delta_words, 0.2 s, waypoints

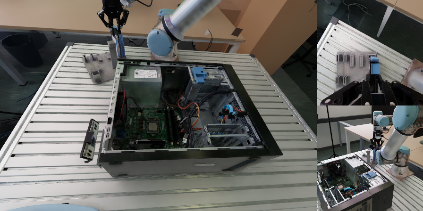R -167 337 670, 0 100 0, 85 0 52, 27. Camera 485, 8 80 60, 99 -10 0

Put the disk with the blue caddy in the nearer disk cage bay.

R up 13 close 27
